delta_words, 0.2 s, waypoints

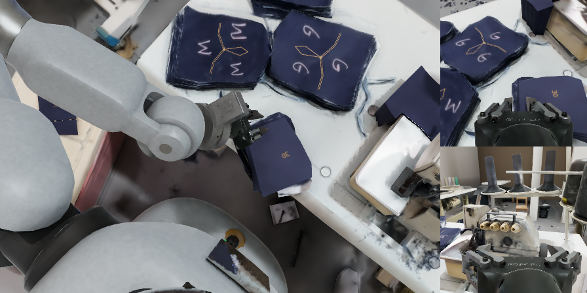R 425 836 -93, 42 27 87, 90 1 -44, 102. L 88 968 232, 55 81 22, 37 0 -93, 25. Camera 1043, 0 98 19, 100 0 0

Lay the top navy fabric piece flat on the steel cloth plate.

L down 6 near 1 tipaway 0 open 1
